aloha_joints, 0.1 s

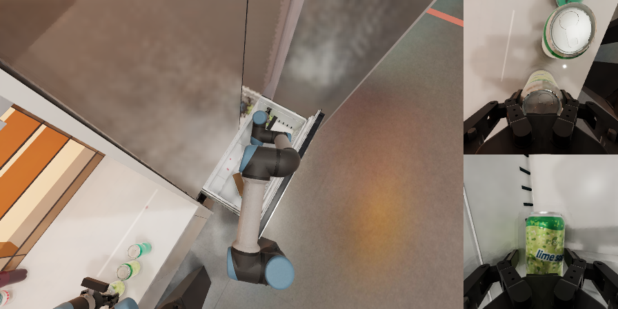R joints -216 -17 69 -170 -101 112, 737 -677 69, 26 -42 -87, -41 76 -50, 77. L joints -172 -114 147 -122 -90 50, 234 417 352, -1 0 -100, -68 -73 1, 63. Camera 233 -170 1432, 27 -13 -95, -46 -89 0
[-3.010, -1.991, 2.563, -2.136, -1.568, 0.880, 0.74, -3.774, -0.288, 1.207, -2.974, -1.762, 1.963, 0.90]

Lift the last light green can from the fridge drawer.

[-3.010, -1.991, 2.563, -2.136, -1.568, 0.880, 0.57, -3.771, -0.274, 1.208, -2.991, -1.768, 1.967, 0.90]
